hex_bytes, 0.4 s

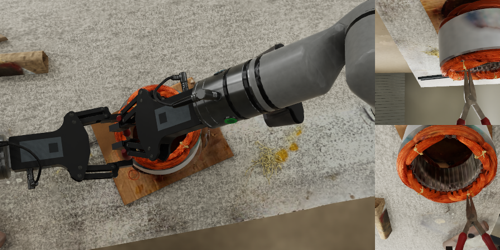R -86 555 116, -77 62 -12, 18 3 -98, 17. L -93 574 113, 95 25 18, -18 -3 98, 56. Camera 777, 0 97 23, 100 0 0

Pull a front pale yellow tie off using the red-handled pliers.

7C87F37D0800800800BE57B98017ED8008008008A9
